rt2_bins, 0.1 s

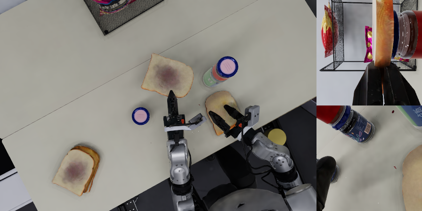R 274 -104 88, 88 30 -38, -5 -72 -69, 82. L 391 21 179, 93 -36 -5, -5 0 -100, 4. Camera 339 91 986, 5 -2 -100, -45 -90 0

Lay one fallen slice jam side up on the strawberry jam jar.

0 127 128 126 130 133 128 1 128 128 126 129 128 129 255
